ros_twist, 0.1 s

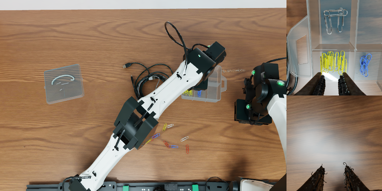R 236 -274 111, -2 0 -100, -14 -99 0, 17. L 382 -110 65, 18 -1 -98, -13 -99 -1, 12. Camera 41 30 897, 34 3 -94, 1 -100 -3

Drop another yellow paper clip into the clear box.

right_twist: {linear: {x: 0.000, y: 0.000, z: 0.000}, angular: {x: 0.00, y: 0.00, z: 0.00}}
right_gripper: {position: 0.018}
left_twist: {linear: {x: -0.119, y: 0.080, z: 0.010}, angular: {x: 0.07, y: 0.20, z: -0.14}}
left_gripper: {position: 0.012}
